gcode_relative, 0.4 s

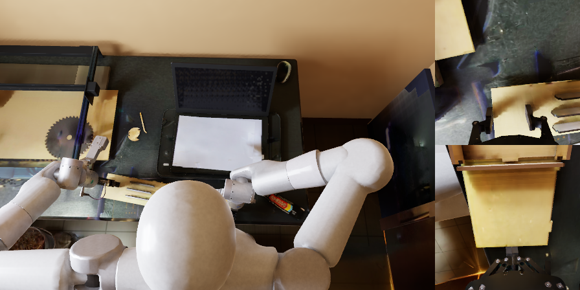R 222 -95 27, -1 2 -100, 99 -14 -1, 0. L 296 360 40, 15 -13 -98, -14 -98 11, 48. Camera -2 -41 1221, 36 1 -93, 3 -100 0

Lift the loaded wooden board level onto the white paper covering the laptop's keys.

T1 G91 G1 X7.4 Y-6.6 Z18.5
T2 G91 G1 X5.0 Y-6.2 Z18.6 A0.0 B0.0 C0.0 S45.9
